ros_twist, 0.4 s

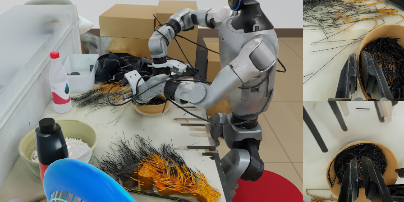R 222 -121 71, -15 17 -97, 50 86 7, 6. L 334 -114 40, 24 -75 -62, -90 -41 15, 6. Camera 367 914 612, -8 -87 -49, -100 9 0

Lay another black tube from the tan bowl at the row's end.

right_twist: {linear: {x: 0.036, y: -0.028, z: -0.002}, angular: {x: -0.17, y: -0.09, z: 0.62}}
right_gripper: {position: 0.005}
left_twist: {linear: {x: 0.000, y: 0.000, z: 0.000}, angular: {x: 0.00, y: 0.00, z: 0.00}}
left_gripper: {position: 0.004}
